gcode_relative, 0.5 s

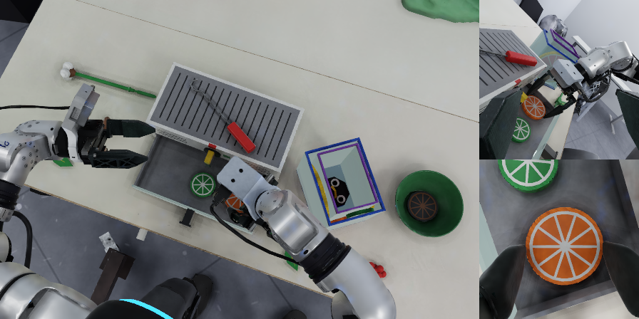R 272 32 25, 11 49 -87, 97 -22 -1, 61. L 255 191 171, 42 -91 -3, -69 -34 64, 75. Camera 135 -28 827, 24 11 -96, 44 -90 0

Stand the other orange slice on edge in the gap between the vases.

T1 G91 G1 X-12.2 Y1.7 Z48.3 A0.6 B-9.8 C7.6 S54.8
T2 G91 G1 X0.0 Y0.0 Z0.0 A0.0 B0.0 C0.0 S75.8
